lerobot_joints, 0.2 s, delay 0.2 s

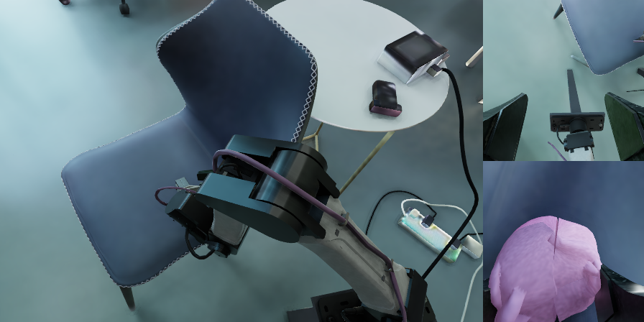R joints 53 144 53 39 66 -52, 340 -113 520, 88 -35 -33, 37 6 93, 64. L joints 12 87 109 -86 6 10, 280 332 899, 45 -1 -89, 0 -100 1, 87. Camera 31 -6 1162, 47 -16 -87, -19 -98 8
{"right_j1.pos": 52.7, "right_j2.pos": 144.2, "right_j3.pos": 53.0, "right_j4.pos": 38.6, "right_j5.pos": 65.6, "right_j6.pos": -51.5, "right_grip.pos": 73, "left_j1.pos": 11.7, "left_j2.pos": 86.5, "left_j3.pos": 109.2, "left_j4.pos": -86.2, "left_j5.pos": 5.7, "left_j6.pos": 10.3, "left_grip.pos": 100}

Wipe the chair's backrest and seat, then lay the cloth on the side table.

{"right_j1.pos": 53.2, "right_j2.pos": 145.1, "right_j3.pos": 51.6, "right_j4.pos": 40.2, "right_j5.pos": 64.3, "right_j6.pos": -50.0, "right_grip.pos": 67, "left_j1.pos": 11.7, "left_j2.pos": 86.5, "left_j3.pos": 109.2, "left_j4.pos": -86.2, "left_j5.pos": 5.7, "left_j6.pos": 10.3, "left_grip.pos": 100}
